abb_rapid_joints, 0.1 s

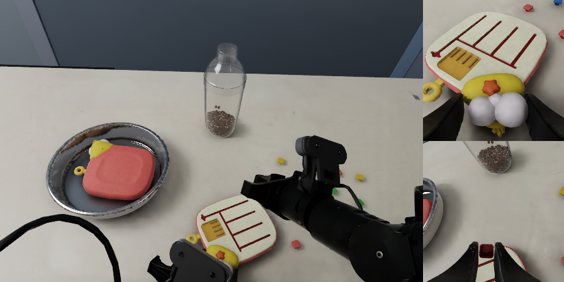R joints 51 87 -21 41 -25 6, 285 -93 106, 72 41 -55, 16 -88 -45, 12. L joints -83 120 -34 -65 -51 9, 170 -20 23, 73 -42 -54, -50 -87 -1, 57. Camera 0 7 509, 68 -2 -73, 3 -100 4
T_ROB_R: MoveAbsJ [50.8,87.3,-21.3,40.5,-25.0,6.0], vmax, fine, tool0;
T_ROB_R: g_MoveTo 12.4;
T_ROB_L: MoveAbsJ [-83.3,120.0,-33.8,-64.9,-51.2,8.9], vmax, fine, tool0;
T_ROB_L: g_MoveTo 56.7;

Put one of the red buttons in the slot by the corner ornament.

T_ROB_R: MoveAbsJ [45.3,84.3,-23.8,41.7,-12.6,10.6], vmax, fine, tool0;
T_ROB_R: g_MoveTo 0.0;
T_ROB_L: g_MoveTo 15.9;
